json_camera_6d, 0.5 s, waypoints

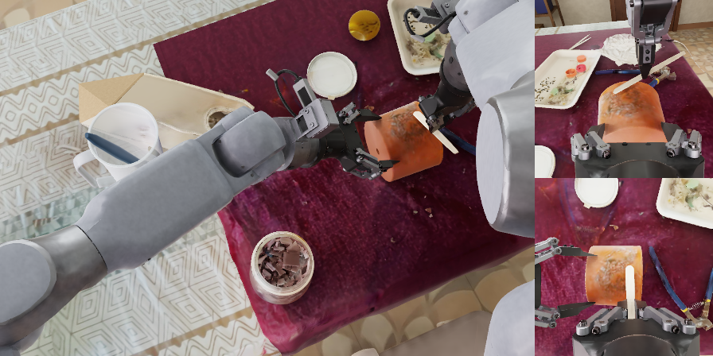R 262 -78 999, 2 33 94, 92 -38 11, 10. L 196 -62 1041, 76 -6 65, 31 90 -29, 80. Camera 1065, 0 -33 -94
{"right": {"position": [0.262, -0.078, 0.999], "rotation": [-0.397, -0.864, 0.310, 0.918, -0.380, 0.114], "gripper": 0.010}, "left": {"position": [0.196, -0.062, 1.041], "rotation": [0.571, -0.423, -0.704, 0.314, 0.904, -0.289], "gripper": 0.080}}

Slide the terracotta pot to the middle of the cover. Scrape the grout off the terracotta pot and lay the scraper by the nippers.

{"right": {"position": [0.252, -0.087, 1.000], "rotation": [-0.401, -0.864, 0.303, 0.916, -0.380, 0.127], "gripper": 0.000}, "left": {"position": [0.196, -0.046, 1.048], "rotation": [0.586, -0.431, -0.686, 0.299, 0.902, -0.311], "gripper": 0.069}}
